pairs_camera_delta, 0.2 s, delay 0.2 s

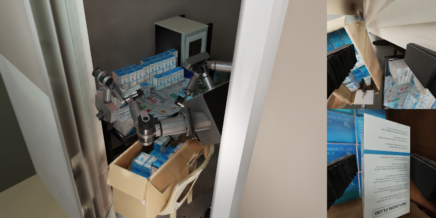R -6 214 1905, -52 77 36, -74 -62 27, 72. L -307 72 1528, -18 68 71, -65 -63 43, 72. Camera 1222, 0 -83 -56

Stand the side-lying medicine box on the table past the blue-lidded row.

R: position x=+14 y=+9 z=-8 rotation rx=-10.2 ry=+4.5 rz=-14.1 | L: position x=+0 y=+0 z=+0 grip=-1
